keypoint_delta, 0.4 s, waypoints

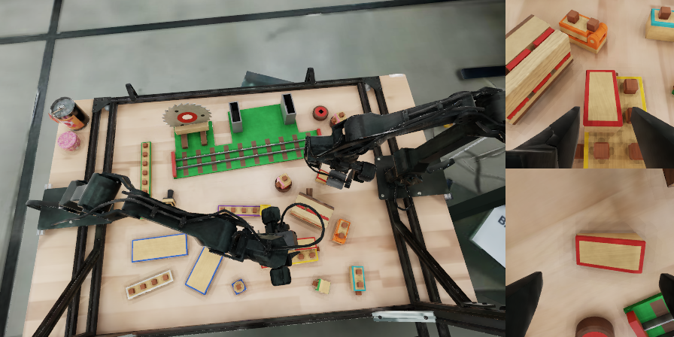R 224 812 302, 3 100 1, -93 2 36, 80. L 95 804 94, 73 68 10, 13 1 -99, 36. Camera 890, -2 93 36, 100 2 0

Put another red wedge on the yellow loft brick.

R493538504499500501498500497 L440478516489509493494512485
